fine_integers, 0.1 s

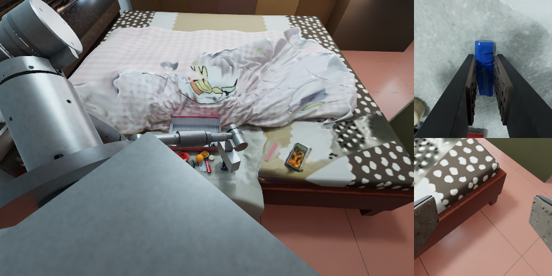R 729 -409 272, 74 -1 -68, -1 -100 0, 78. L 501 304 13, -1 0 -100, -43 -90 0, 14. Base. Head 42 53. Camera 68 41 914, 45 41 -80, 67 -74 0
72890,-40863,27179,28758,-206,12614,7791,50095,30360,1339,-30647,6885,155,1362,0,0,0,7288,9243

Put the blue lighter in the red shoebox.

72883,-40880,27177,28760,-223,12579,7790,50062,30189,2082,-30699,6913,117,1032,-5,-3,0,7282,9244
